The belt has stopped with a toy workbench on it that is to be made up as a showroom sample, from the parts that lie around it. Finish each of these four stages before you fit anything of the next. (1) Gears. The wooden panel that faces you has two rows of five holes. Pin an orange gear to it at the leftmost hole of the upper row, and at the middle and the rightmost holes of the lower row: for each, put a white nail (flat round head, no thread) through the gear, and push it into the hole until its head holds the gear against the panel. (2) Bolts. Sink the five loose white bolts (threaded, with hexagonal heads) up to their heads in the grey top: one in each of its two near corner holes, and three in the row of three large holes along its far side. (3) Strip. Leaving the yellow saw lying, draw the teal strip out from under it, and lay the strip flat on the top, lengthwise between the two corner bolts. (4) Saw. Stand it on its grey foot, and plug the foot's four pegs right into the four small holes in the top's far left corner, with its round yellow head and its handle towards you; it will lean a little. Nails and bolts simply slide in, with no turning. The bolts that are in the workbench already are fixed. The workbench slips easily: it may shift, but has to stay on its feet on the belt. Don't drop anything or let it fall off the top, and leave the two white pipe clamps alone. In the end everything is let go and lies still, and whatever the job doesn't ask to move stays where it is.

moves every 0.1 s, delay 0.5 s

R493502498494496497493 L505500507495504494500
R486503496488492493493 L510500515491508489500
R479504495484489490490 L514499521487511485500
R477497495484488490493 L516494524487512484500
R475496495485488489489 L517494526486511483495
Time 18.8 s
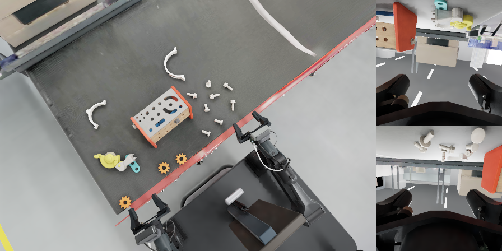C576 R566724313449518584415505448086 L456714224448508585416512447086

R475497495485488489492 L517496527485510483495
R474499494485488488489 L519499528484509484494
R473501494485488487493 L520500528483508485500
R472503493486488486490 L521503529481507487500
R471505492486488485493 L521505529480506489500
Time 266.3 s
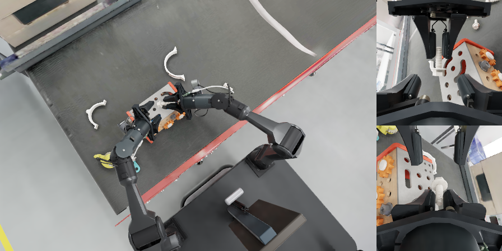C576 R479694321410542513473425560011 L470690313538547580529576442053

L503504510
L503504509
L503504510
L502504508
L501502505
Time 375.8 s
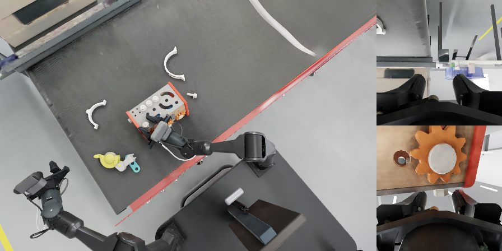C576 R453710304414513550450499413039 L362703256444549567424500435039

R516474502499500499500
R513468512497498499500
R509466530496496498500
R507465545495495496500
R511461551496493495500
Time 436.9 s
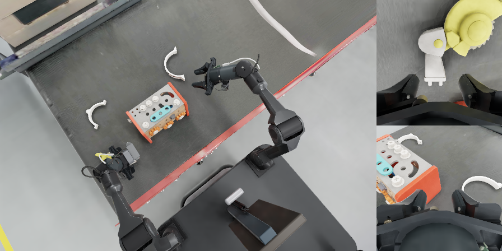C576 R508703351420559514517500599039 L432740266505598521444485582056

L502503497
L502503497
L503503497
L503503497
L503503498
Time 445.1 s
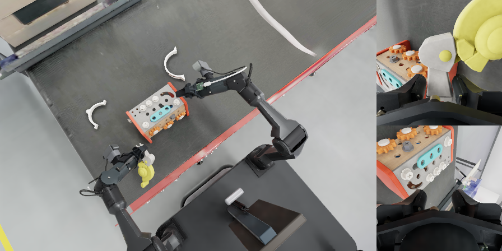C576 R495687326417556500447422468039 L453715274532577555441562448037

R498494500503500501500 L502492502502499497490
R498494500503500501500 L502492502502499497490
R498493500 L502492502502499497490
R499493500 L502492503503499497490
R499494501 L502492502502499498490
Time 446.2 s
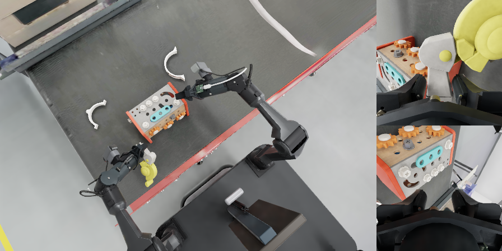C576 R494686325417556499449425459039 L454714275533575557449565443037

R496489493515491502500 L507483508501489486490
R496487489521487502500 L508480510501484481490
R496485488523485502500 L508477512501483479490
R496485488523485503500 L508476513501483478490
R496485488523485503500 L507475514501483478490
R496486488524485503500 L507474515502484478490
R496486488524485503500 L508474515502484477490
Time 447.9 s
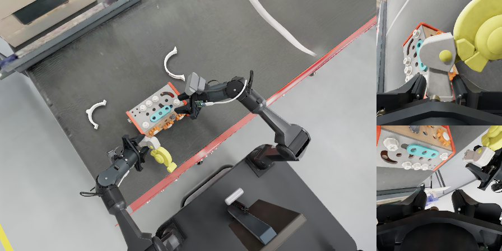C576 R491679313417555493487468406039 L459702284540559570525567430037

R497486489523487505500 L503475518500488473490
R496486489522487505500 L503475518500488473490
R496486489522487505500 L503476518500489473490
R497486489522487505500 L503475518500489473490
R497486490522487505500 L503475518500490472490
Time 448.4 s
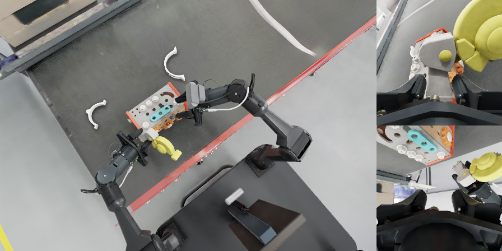C576 R491675308417554491508497400039 L459698289542550575555552435037

R498487490522487505500 L502474518500490472490
R498487490522487506500 L502477517500491473490
R498487489522487506500 L502479516500492474490
R497487490521489506500 L502489512501495481490
R497488492518490505500 L502496508503497487490
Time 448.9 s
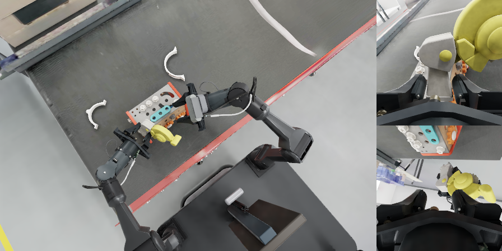C576 R491672303416554489528525407039 L459694295543542580578528444037

R497489494515493505500 L503500505504499491490
R497491497510496504500 L504499504504499493490
R497491496511495505500 L504493503504500494490
R497490496513494505500 L504488502504500495490
R496490496514493505500 L505486502504501495490
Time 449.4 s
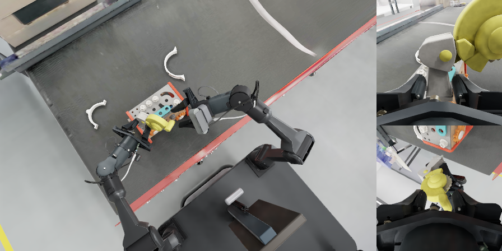C576 R491669297416553487544551426039 L459693300542535583588504453037

R496490496514493505500 L505486501504501495490
R497490495513493505500 L505486501504501495490
R497490495514493505500 L505486501504501495490
R497491497510495505500 L505486501504501495490
R497492499506498504500 L505486501504501495490
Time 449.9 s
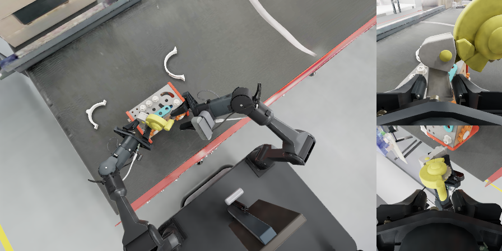C576 R491668294416553486550563440039 L458697301542534584589502455037

R496493501503500503500 L505488501503501496490
R496494502501501503500 L504491500502501497490
R496495502501502503500 L504494499
R496495503501502502500 L504494499
R495495503500502502500 L504494499
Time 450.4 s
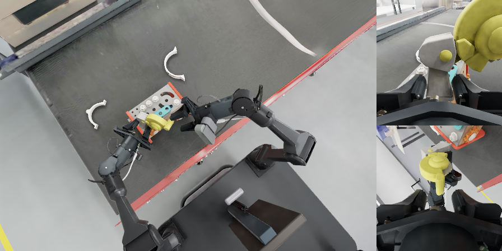C576 R492666292416552485553573457039 L458696301542533585589501455037

R495496504500502502500 L504495499
R495496503500502502500 L504495499
R495496503500502502500 L504495499
R495496503499502502500 L504495499
R495496504499502502500 L503495499
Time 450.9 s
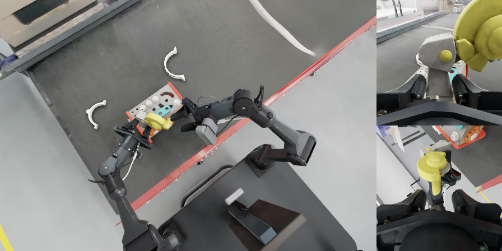C576 R492665291416552485553574459039 L458695302542531585590500456037

R495496504499502502500 L503495499
R495496503500502503500 L502496499
R494496503500502503500 L501496499
R494496503500502503500 L501496499
R494496503499502503500 L501496499
R494496504499502503500 L501496499
R494496504500502503500 L501496499
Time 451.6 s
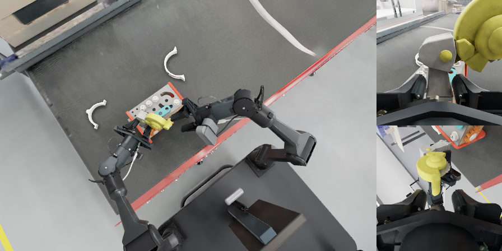C576 R492665291416552484554574459039 L459695302543530585589499455037

R494496503500502503500 L500497500
R494496503499502502500 L500497500
R494496504499503502500 L500497500
R494496504499503503500 L500497500
R494496504499503503500 L500497500
R494496504500502503500 L500497500
R494496504500502503500 L500498500
R494496504500502503500
R494496504500503503500
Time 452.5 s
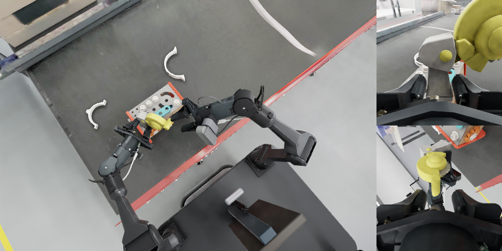C576 R492665291416552484554574459039 L459695301544530585589499455037

R494496505500503502500
R493496505499502502500
R494497505
R494497504
R494498504
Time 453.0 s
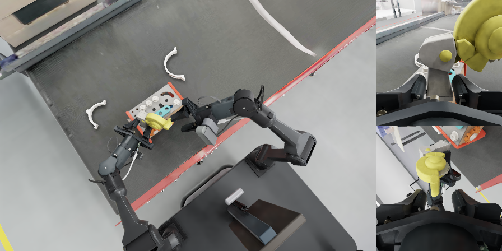C576 R492665291416552485553574459039 L459694301543530585589499455037

R494499503
R494499503
R494500503
R494500503
R494500503
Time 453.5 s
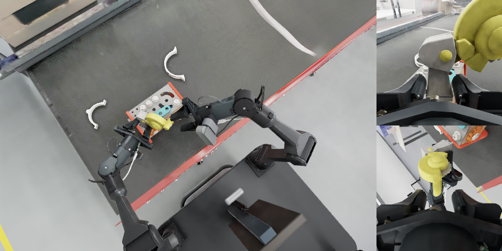C576 R492664291415551485552575459039 L459694301543530585589499455037

R494500503
R494500503
R495500504
R496499503
R498498502
R498498501
R499498501
R499498501
R499498501
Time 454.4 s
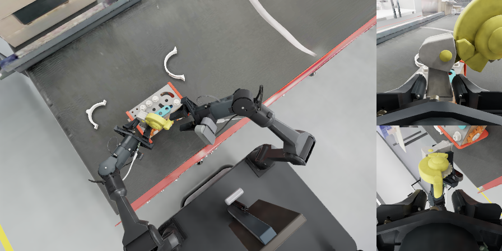C576 R491665292415551485552575459039 L459694301543530585589499455037

R499498501
R499498501
R499498501
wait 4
R492504500
R487508499501500501500
R487510499
R488511499
R490510499
R492509499
R494508500
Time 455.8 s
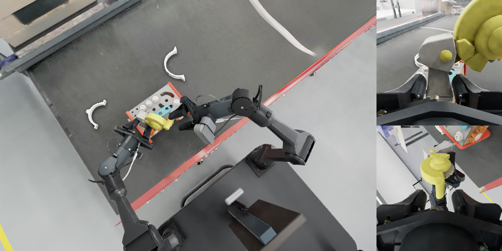C576 R489664292415550486551575458039 L459694301543530585589499455037

R494508500
R494508499
R494507499
R496506500
R499505500
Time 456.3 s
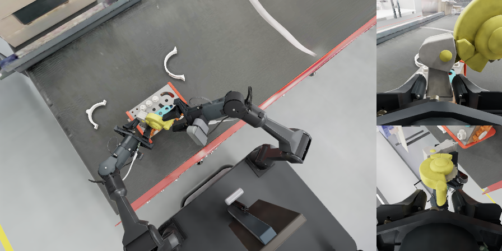C576 R484667292414549485550575457039 L459694301543530585589499455037

R501503500
R502502500
R502502500
R502502500
R502502500
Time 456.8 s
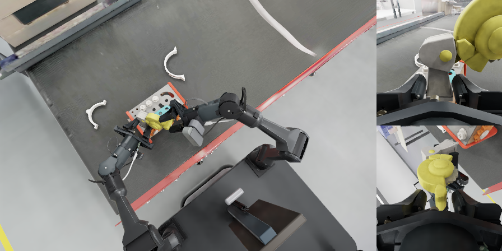C576 R482669291414549485550575457039 L459694301543530585589499455037

R502502500
R502502501
R502501501
R502501500
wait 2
R502499500
R502499500
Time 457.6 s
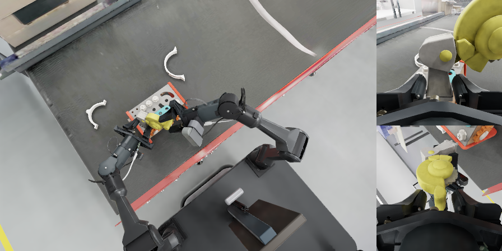C576 R481670291414550486551575458039 L459694301543530585589499455037

R502499500501499501461
R502499500501499501461
R502498499501499500475
R501500498500499499484
R502500498499499499484
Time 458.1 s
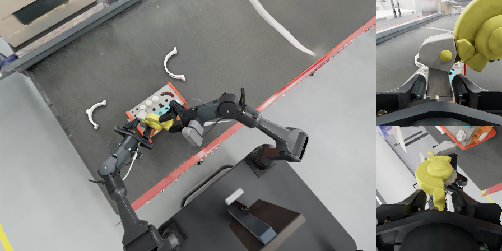C576 R482670291415550486551575458039 L459694301543530585589499455037

R502500498499500500484
R502500498
R501500498
R501500499
R502500499
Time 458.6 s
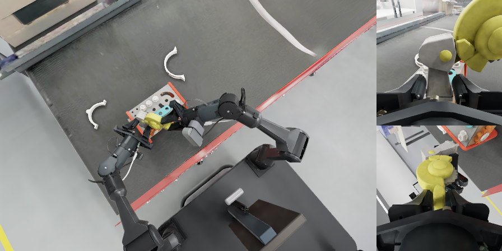C576 R481670291414549486550576459017 L459694301543530585589498455037

hold
R501500499
R501500498
R501500498
R501500499
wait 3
R502500499
R501500499 L501500500500500500519
R501500498 L501500500500500500519
R501500498 L501500500500500500517
R501498499 L497502500
R501497499 L495504500
R501497499 L494504500
R501497499 L494504500
R501496499 L488501488
R501496499 L482497476
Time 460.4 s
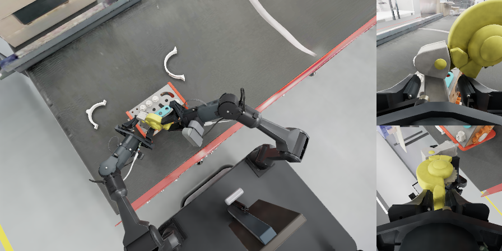C576 R482671291415550486551576459017 L461693301544529585589500454053

R494491504502507499490 L482498468498499504500
R488486510504514497490 L484501465498499508500
R481484516505520498490 L491509468497499514500
R477485521506524500490 L495518470496499519500
R472490520507525504490 L496523472496499522500
R469493518508525507490 L494526473496498523500
R468500512509520510490 L491527475496497524500
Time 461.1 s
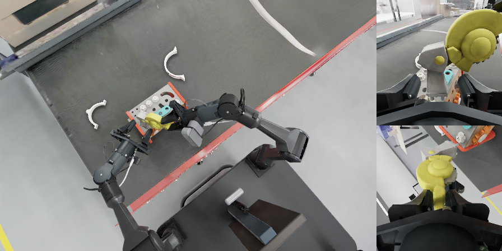C576 R481670292415551489551575458017 L457689295544529585589503454054

R467504507510516512490 L488528475495497525500
R475511505510510513490 L486529475495497525500
R482515505509505512490 L485529475495497526500
R490504504508501510490 L484530475495497526500
R495490506508500508490 L482530475495497526500
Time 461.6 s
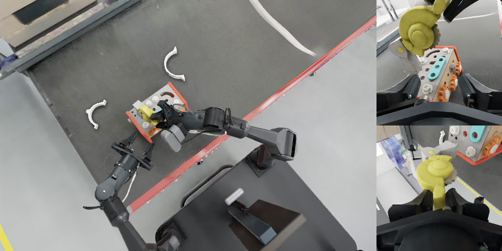C576 R471671295418555516540575448017 L460690282538539584582526450054

R498480504508499507490 L481530475494497526500
R500480504508499506490 L479530475494497526500
R500481504508499505490 L478531475494498527500
R501480504508499505490 L477531475494498527500
R501480504508499505490 L476530476493498527500
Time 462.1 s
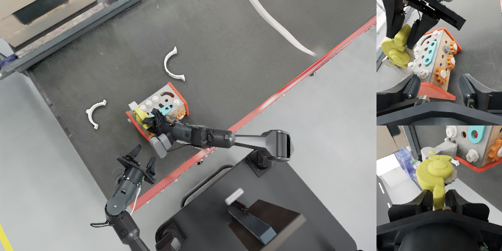C576 R462683295417548528528579446017 L462694270527551582567552446054

R501480504508499505490 L475529476493498527500
R501479504508499505490 L474529476493498528500
R501479504508499505490 L473529476493499528500
R501479504508499505490 L471528476492499529500
R501479504508499505490 L470527477492499529500
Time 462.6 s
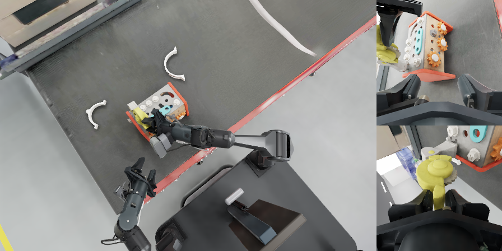C576 R462683295416547528526580446017 L463699258513558580543569442054

R501479504508499505490 L470526477492499529500
R501479504508499505490 L470525477492499529500
R501481504507500504490 L469524478491499530500
R502484503504500504490 L468523478491499530500
R502487502502500503490 L468522479491499530500
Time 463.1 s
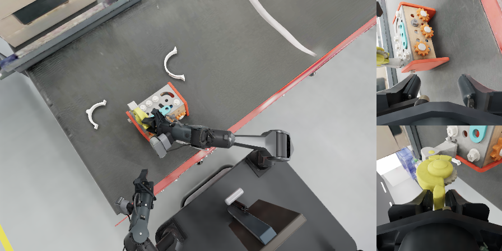C576 R462683295416547528527580446017 L463705247499563578515577438054

R501490501 L468521480491500530500
R501492500 L468519480491500531500
R501492500 L468518481490500531500
R501492500 L468516481490500531500
R501492501 L468514482490501532500
